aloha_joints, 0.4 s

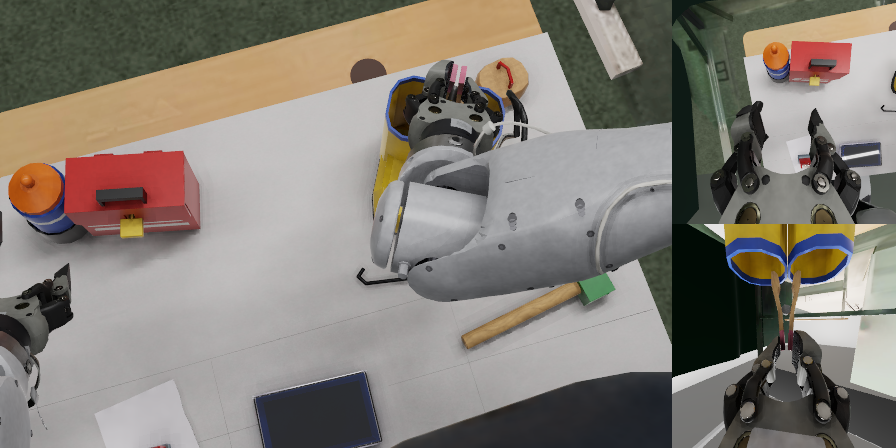R joints 19 -67 -38 -104 -62 -52 78, 517 -183 240, 72 -38 -58, 46 89 0, 16. L joints 53 -18 -41 -123 17 36 -40, 440 281 221, 63 -9 -77, -14 -99 0, 58. Camera 193 38 1048, 26 -7 -96, -28 -96 0
[0.926, -0.321, -0.721, -2.140, 0.301, 0.630, -0.701, 0.48, 0.330, -1.171, -0.670, -1.817, -1.079, -0.909, 1.358, 0.13]

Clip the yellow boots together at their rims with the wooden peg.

[0.926, -0.321, -0.721, -2.141, 0.300, 0.630, -0.701, 0.49, 0.328, -1.177, -0.679, -1.817, -1.085, -0.889, 1.373, 0.00]
